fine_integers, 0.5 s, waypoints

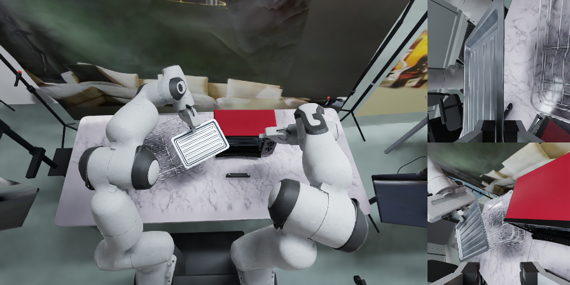R 437 -277 321, 22 85 -47, 27 -52 -81, 34. L 500 33 306, -57 -27 -78, 69 37 -63, 7. Camera -113 -40 1241, 50 -2 -87, -4 -100 0
43734,-27658,32084,-20787,-1520,-4015,3432,50014,3259,30591,-13792,-22773,7818,718

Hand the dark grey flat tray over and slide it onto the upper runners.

42462,-27232,32015,-20725,-1841,-3572,3404,47131,-4390,29334,-13007,-21852,9781,0
